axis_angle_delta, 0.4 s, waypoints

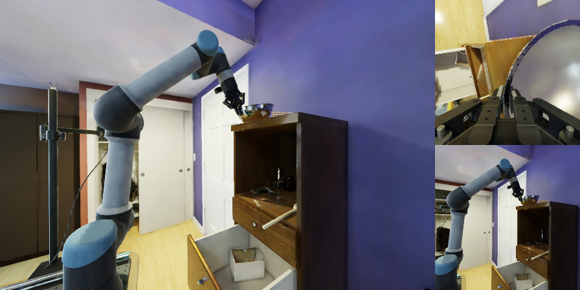R 561 9 664, 43 -7 -90, 89 -13 43, 8. Camera 120 -539 497, 50 87 0, 87 -50 0

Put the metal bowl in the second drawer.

position: -3.5 -0.5 2.5; rotation: -0.45 -0.89 0.05 0.4; gripper: 0.0
